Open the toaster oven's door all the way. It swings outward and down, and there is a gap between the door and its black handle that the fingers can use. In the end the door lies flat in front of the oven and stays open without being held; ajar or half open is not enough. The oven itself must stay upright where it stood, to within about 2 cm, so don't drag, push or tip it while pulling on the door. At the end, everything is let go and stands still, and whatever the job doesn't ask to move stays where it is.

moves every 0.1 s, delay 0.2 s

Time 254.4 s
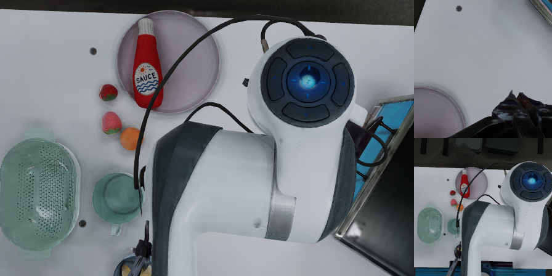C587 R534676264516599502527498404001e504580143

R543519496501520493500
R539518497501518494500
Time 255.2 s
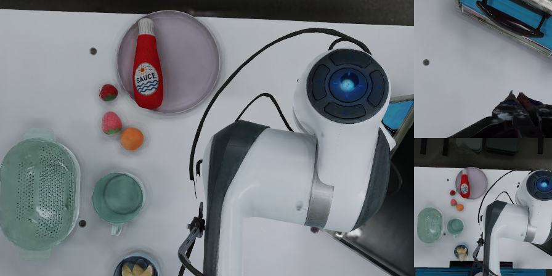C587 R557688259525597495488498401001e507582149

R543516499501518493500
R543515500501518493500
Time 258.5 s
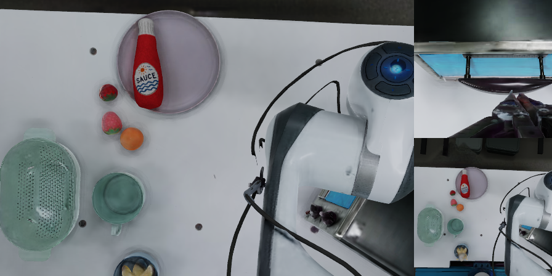C587 R583701256532593484447504415001e513589161

hold
R510508494
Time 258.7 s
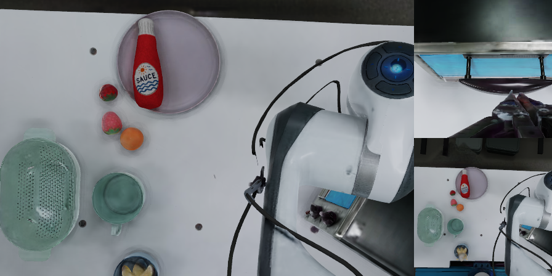C587 R583701256532593484447504415001e513589162

R522517490501500500500
R530523487
R529531484
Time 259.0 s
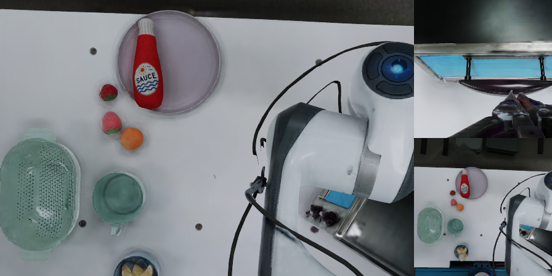C587 R584701255532593484447504416001e513589162

R524535483
R515535485500496500500
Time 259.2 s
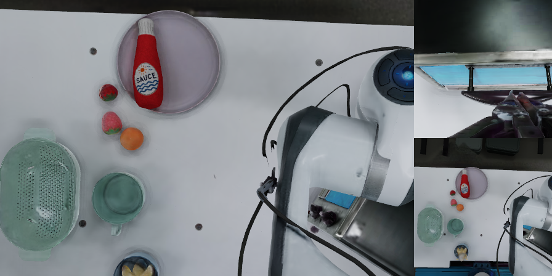C587 R589704254532593484445505417001e515590163

R509534488500496500500
R504530491500496501500
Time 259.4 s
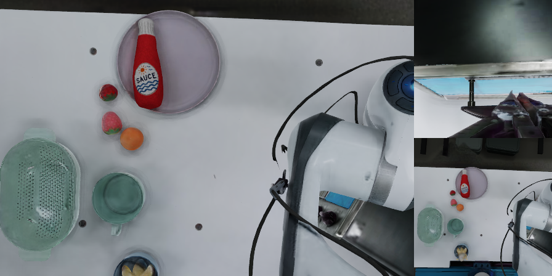C587 R595711251533593484444505417001e517591164

R501528493500497501500
R499523495500497501500
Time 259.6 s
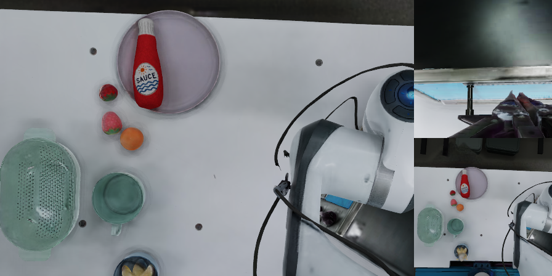C587 R596716250533593484445505417001e518593166

R497520496
R490514500500497500500
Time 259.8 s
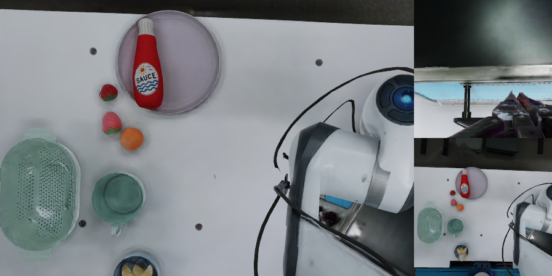C587 R596718250533593484445505416001e518593167

R485510504500497498500
R475508510500498497500
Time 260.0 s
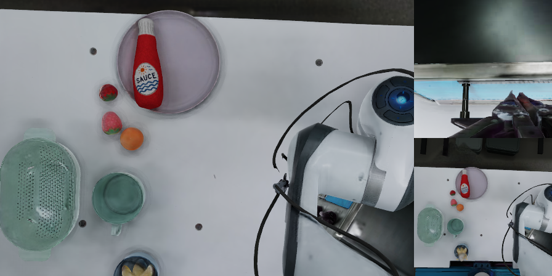C587 R596722250533593484446505416001e518594168

R466509515501498497500
R458514520501498495500
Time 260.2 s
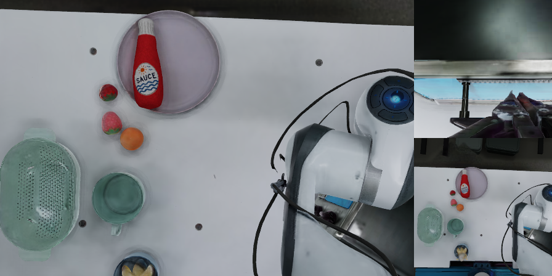C587 R596722251534592484447505415001e518595169

R454518522500498493500
R462517517500498495500
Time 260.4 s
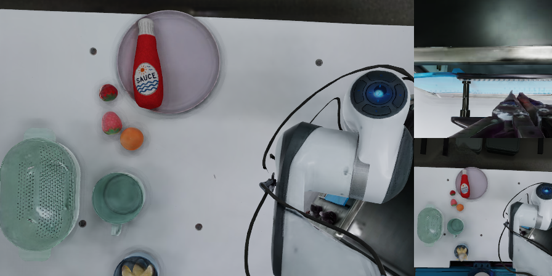C587 R592723253537592484448506415001e516595170

R464522516500498493500
R469525515500497491500
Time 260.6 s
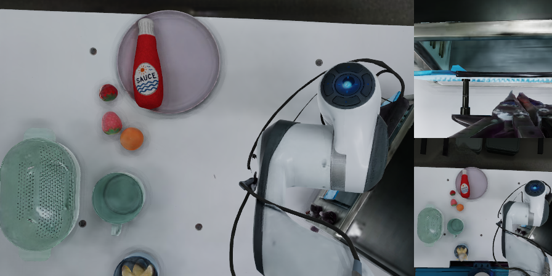C587 R586725257540590484449508415001e514596172

R476521513500498492500
R475527514499497490500
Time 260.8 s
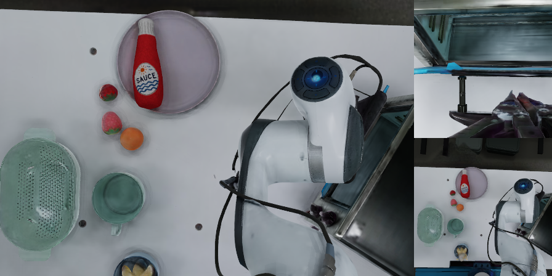C587 R580729260545588484450510414001e511598175

R476530515499496488500
R481526514499496489500
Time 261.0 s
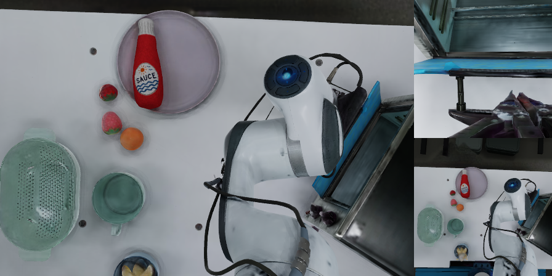C587 R577732261548586484451511413001e509600176

R482532515499496489500
R486533514499496489500
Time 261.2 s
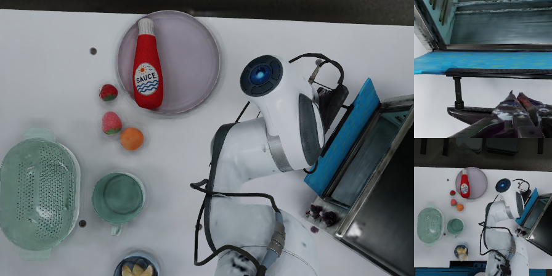C587 R573736263553583484453513412001e506602179

R492527512499497490500
R496525510500497491500
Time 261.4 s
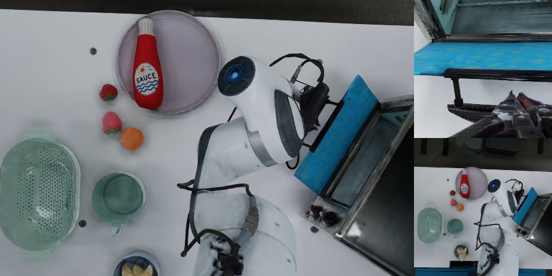C587 R570741265558580484456514411001e503606183

R499521508500497492500
R500517506500498493500
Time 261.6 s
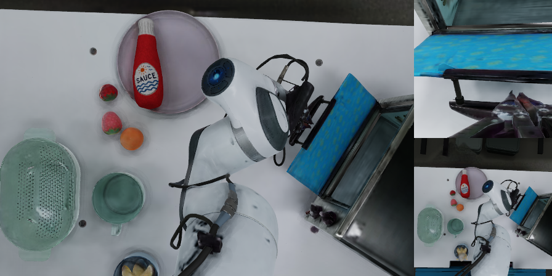C587 R568746266562577484458516411001e500610186

R501513505500498494500
R501510504500498496500
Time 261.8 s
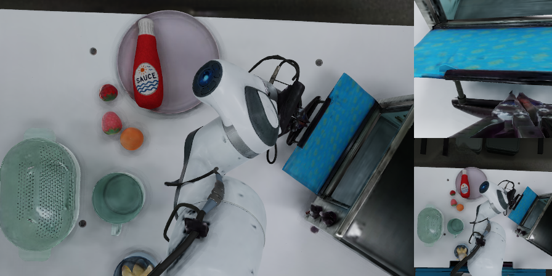C587 R567750267565575485459517410001e498613188

R502508503500498496500
R503506503500499497500
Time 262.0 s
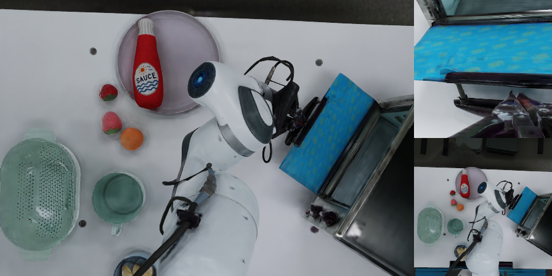C587 R567752267566573485460517410001e497615190

R503506502
R502506502
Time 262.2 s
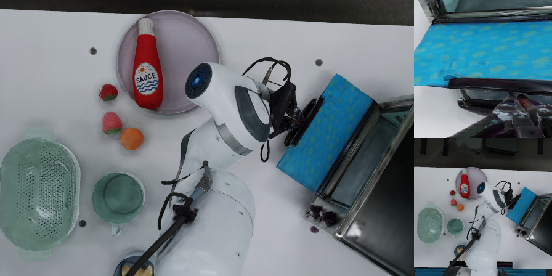C587 R567754267567572485461517410001e496617191

R502505502501499498500
R502503501e489505502
